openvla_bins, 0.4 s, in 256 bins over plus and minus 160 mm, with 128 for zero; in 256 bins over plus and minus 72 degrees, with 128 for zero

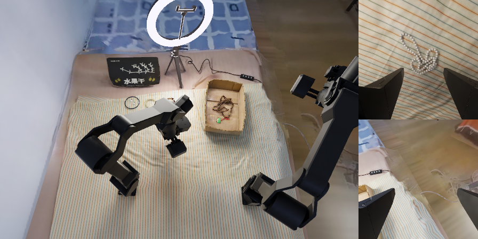R 447 -76 652, 39 -20 90, 84 46 -27, 86. L -41 86 851, -1 47 88, 45 79 -42, 55. Camera 831, 2 -48 -88

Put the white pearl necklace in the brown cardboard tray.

128 128 128 128 128 128 255 129 127 131 128 128 128 164
